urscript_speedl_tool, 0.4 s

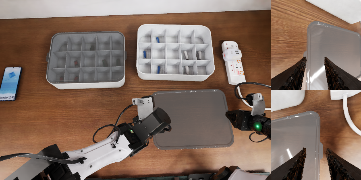R 364 758 188, -36 80 49, 92 38 5, 43. L 64 747 176, 33 80 51, 92 -40 3, 43. Camera 793, -1 93 36, 100 1 0

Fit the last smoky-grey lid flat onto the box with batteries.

speedl(in_tool([-0.002, 0.002, 0.000, 0.01, 0.01, -0.01]), a=5) # right
rq_move(137) # right
speedl(in_tool([0.000, 0.001, 0.001, -0.01, 0.01, 0.00]), a=5) # left
rq_move(135) # left
